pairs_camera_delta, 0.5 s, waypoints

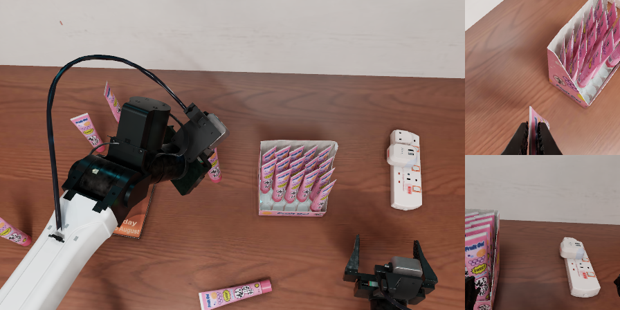R 272 161 680, 16 -86 49, 98 7 -20, 96. L -47 -4 694, 55 -12 83, 61 73 -30, 5. Camera 878, 0 -44 -90

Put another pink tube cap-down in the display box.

R: position x=+0 y=+0 z=+0 rotation rx=+0.1 ry=-0.1 rz=-0.1 | L: position x=+65 y=+16 z=-25 rotation rx=+2.5 ry=+4.7 rz=+9.7 grip=-5
